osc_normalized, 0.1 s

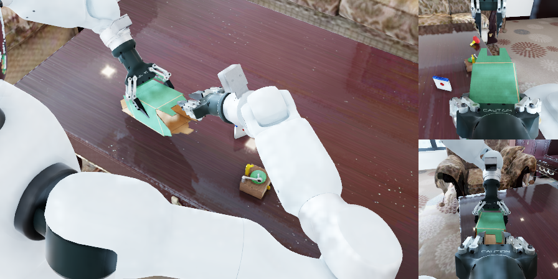R 467 -14 233, 22 82 -53, 96 -27 -2, 36. L 483 76 134, -24 -79 -56, -96 29 0, 89. Camera -165 -493 1064, 52 34 -78, 54 -84 0

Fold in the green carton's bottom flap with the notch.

[-0.015, 0.000, 0.017, 0.001, -0.004, -0.002, 0.29, -0.003, -0.003, -0.002, -0.004, 0.003, 0.003, 0.05]
